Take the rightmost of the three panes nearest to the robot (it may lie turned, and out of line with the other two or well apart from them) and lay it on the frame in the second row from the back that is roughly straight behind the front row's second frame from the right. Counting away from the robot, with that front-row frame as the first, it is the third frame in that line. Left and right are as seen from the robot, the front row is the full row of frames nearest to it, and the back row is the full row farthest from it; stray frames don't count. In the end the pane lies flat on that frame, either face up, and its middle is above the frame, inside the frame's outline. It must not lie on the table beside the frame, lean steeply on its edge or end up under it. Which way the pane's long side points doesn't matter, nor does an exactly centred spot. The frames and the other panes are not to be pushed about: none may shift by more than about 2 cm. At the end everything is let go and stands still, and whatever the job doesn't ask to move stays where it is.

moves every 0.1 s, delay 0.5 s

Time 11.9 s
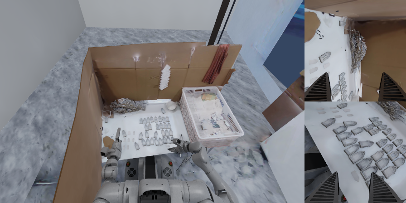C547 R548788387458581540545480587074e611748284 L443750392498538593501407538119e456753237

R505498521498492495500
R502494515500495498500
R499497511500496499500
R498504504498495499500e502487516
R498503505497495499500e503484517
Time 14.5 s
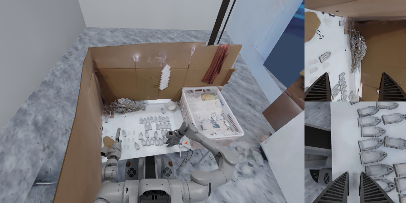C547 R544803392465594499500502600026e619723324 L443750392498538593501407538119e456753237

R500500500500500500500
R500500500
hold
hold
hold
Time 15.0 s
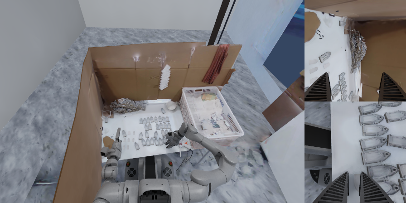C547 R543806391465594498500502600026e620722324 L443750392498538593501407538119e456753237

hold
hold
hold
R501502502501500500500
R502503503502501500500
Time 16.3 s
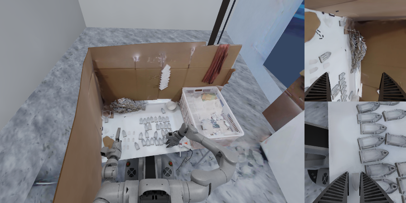C547 R544807393465594499501501600026e620721324 L443750392498538593501407538119e456753237

hold
hold
hold
R500501499
R500502500501500500500
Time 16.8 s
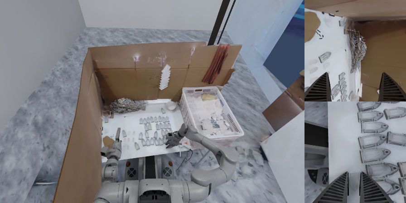C547 R544809392465594499501502600026e621720325 L443750392498538593501407538119e456753237

R500502500501500500495
R500501499501500500495
R500501500501500500495
R500501500501500500495
R500501499500500500495
R500500500500501500495
R500500501500501500495
R500500501500500500495
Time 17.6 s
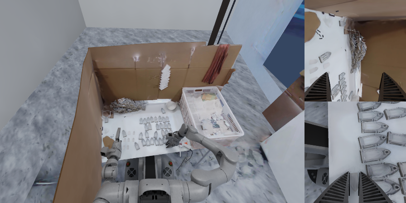C547 R544809392465594499501501600021e621720324 L443750392498538593501407538119e456753237

R500500500500500500495
R501500500500500500495
R501500500500500500495
R500494500500500500508
R501488501
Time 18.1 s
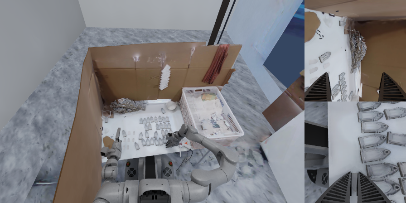C547 R544809392465594500501501600013e621720324 L443750392498538593501407538119e456753237

R501477508501507500500
R501469515501515500500
R502468526501517499500
R502469534501517499500
R500476532501513500500
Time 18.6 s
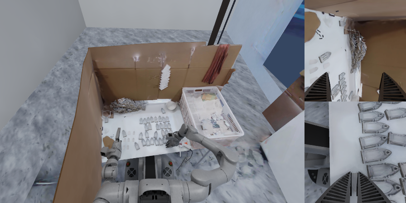C547 R544808391465594499500502600013e621719325 L443750392498538593501407538119e456753237

R500486523501508500500
R500491517501506500500
R500493514501505500500
R500494512501504500500
R500494510501503500500e499493506
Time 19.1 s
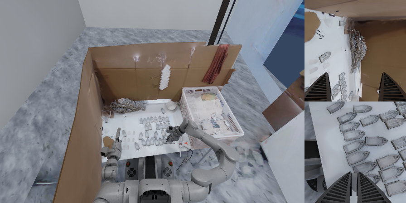C547 R544795401466594507524502597013e619716329 L443750392498538593501407538119e456753237

R500495509501503500500e499493505
R502494510
R502496508500502500500
R501498506500502500500
R501498505500503500500
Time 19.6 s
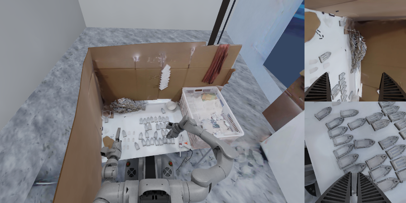C547 R543792407467594510532501595013e616716334 L443750392498538593501407538119e456753237

R501498504
R501498503
R501498502
R501498502
R500498502
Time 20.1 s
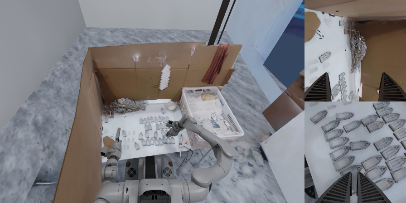C547 R544790410467594511535501594013e616715335 L443750392498538593501407538119e456753237

R500499502
hold
hold
R499501505e498500502
R497505516500505501500e493499508
R495510530499510502500e486498516
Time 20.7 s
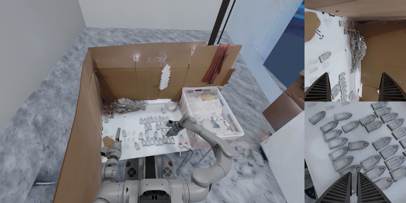C547 R544790411467594512537501593013e615715336 L443750392498538593501407538119e456753237

R495512542499513502500e480497523
R497513550499515502500e476494526
R501512553500517500500e473491527
R507508554502517498500e473489526
R510504548502516497500e475488522
R511501538502513497500e479489517
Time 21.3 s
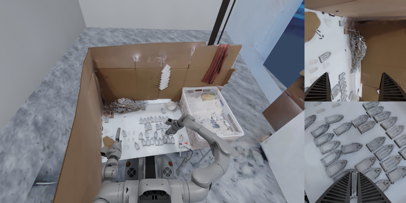C547 R542793419466593514546503589013e611714340 L443750392498538593501407538119e456753237

R508498525502507498500e487493511
R504498511501503499500e494497505
R501499503
hold
hold
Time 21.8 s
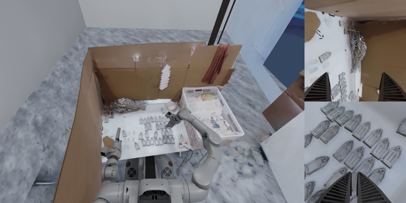C547 R545800442473594522569503572013e600711351 L443750392498538593501407538119e456753237

hold
R497504507
R494509511
R492509511
R493508508
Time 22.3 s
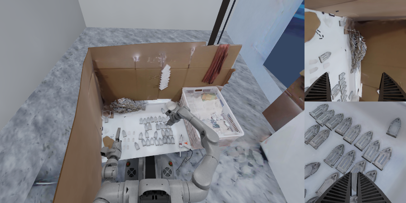C547 R546800446475594525573501569013e596709354 L443750392498538593501407538119e456753237

R495506507
R496506505
R498503503
R499504501
R500506501
R500507500e500498501
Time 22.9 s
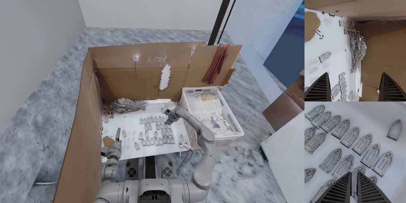C547 R544803450475594525573501568013e591710356 L443750392498538593501407538119e456753237

R500508499e500498500
R500502504
R500502502
R500502500
R501502500
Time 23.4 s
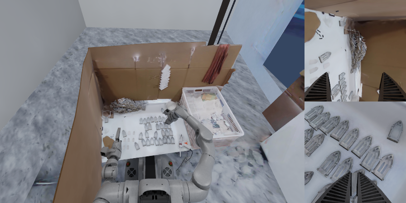C547 R543805451475594525573501568013e589711357 L443750392498538593501407538119e456753237

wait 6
R500501499500499500514
R500501499500500500514
R500500500500500500509
hold
hold
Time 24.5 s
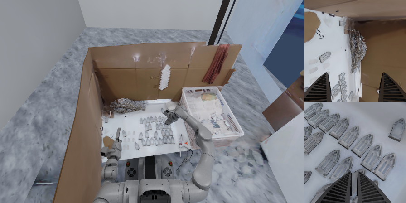C547 R543806452475594525573501568013e589710357 L443750392498538593501407538119e456753237

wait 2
R501492499500500500506
R502485498500500500506
R507472493502500502521
R511461489505500504519
R520462485506501505522
R524466482505501505514
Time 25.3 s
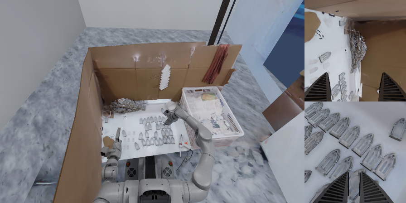C547 R543807452475594525572501569026e590710356 L443750392498538593501407538119e456753237

R518482488503501502507
R509494496
hold
hold
hold
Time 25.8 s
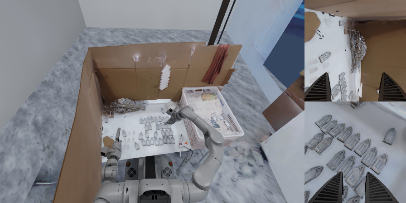C547 R546792447470590530572501570056e603706351 L443750392498538593501407538119e456753237

hold
hold
hold
hold
hold
hold
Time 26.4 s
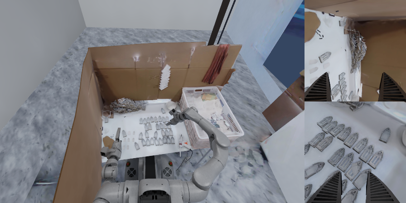C547 R550789445469590532572500569059e609705346 L443750392498538593501407538119e456753237

hold
hold
hold
hold
hold
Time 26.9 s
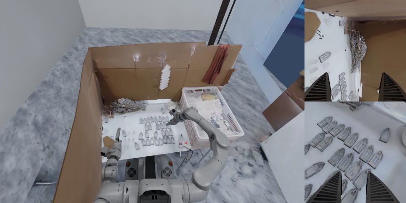C547 R550789445469590532572501569059e609705346 L443750392498538593501407538119e456753237

done
